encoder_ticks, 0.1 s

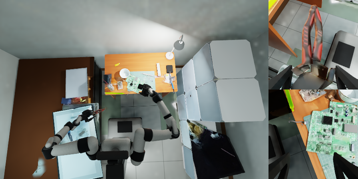R joints -13 70 -13 -122 27 32 -53, 463 -202 158, 24 60 -77, 93 -37 1, 60. L joints -51 92 -95 -105 32 -27 -27, 255 261 98, 29 -67 -68, -92 -38 -1, 59. Camera 212 -131 1465, 19 -1 -98, -4 -100 0
1902,2842,1896,656,2351,2407,1445,60,1473,3093,969,852,2408,1745,1740,59

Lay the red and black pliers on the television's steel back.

1902,2842,1896,656,2351,2407,1445,61,1496,3128,956,890,2413,1678,1743,17
